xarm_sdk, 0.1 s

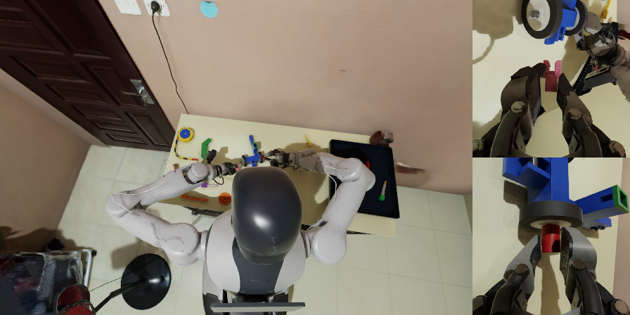R 458 -109 43, 23 85 -47, 75 15 65, 20. L 373 70 124, 34 -70 -63, 35 -53 77, 12. Camera 26 56 1227, 34 1 -94, -1 -100 -1
right.set_servo_cartesian([458.2, -108.8, 43.3, 125.7, -37.2, 141.5])
right.set_gripper_position(141)
left.set_servo_cartesian([372.8, 70.4, 124.1, 129.2, 3.6, 28.6])
left.set_gripper_position(82)

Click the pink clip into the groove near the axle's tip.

right.set_servo_cartesian([458.2, -108.8, 43.2, 125.7, -37.3, 141.6])
right.set_gripper_position(0)
left.set_servo_cartesian([377.9, 66.4, 126.9, 129.8, 10.0, 35.2])
left.set_gripper_position(0)
